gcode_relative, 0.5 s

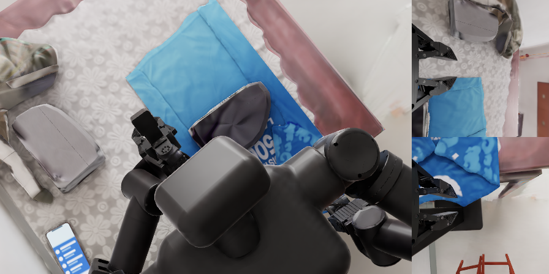R -144 -270 38, 0 0 -100, -100 5 0, 36. L 348 9 156, 62 2 -79, 2 -100 -1, 41. Camera 54 25 1505, 13 -10 -99, -60 -80 0

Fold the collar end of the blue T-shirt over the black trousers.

T1 G91 G1 X-1.5 Y2.5 Z-15.0 A0.2 B0.0 C0.3 S35.8
T2 G91 G1 X19.9 Y40.2 Z3.1 A-0.4 B-1.3 C10.0 S41.6
